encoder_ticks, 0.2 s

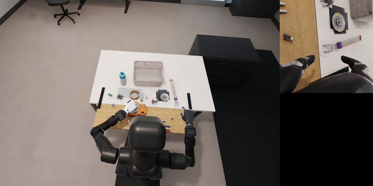R joints -7 -31 -16 -31 -54 6 34, 428 -323 176, 62 32 -72, 77 -6 63, 45, tips -17 88 169, -16 154 178, -33 104 137, -39 104 115, -53 104 115. L joints -36 37 -40 -20 74 -5 -32, 463 122 114, 31 0 -95, 51 -84 17, 34, tips 42 105 149, 42 165 146, 50 116 106, 63 116 91, 86 113 82. Camera -88 29 1286, 52 3 -86, 8 -100 2
1968,1694,1865,1700,1430,2115,2431,45,-17,88,169,-16,154,178,-33,104,137,-39,104,115,-53,104,115,1640,2465,1596,1815,2893,1996,1681,34,42,105,149,42,165,146,50,116,106,63,116,91,86,113,82

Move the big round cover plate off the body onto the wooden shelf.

1968,1694,1864,1700,1431,2113,2432,51,-17,89,168,-16,154,178,-33,104,137,-39,104,115,-53,104,115,1640,2465,1596,1815,2893,1996,1681,32,42,105,149,42,165,146,50,116,106,63,116,91,86,113,82
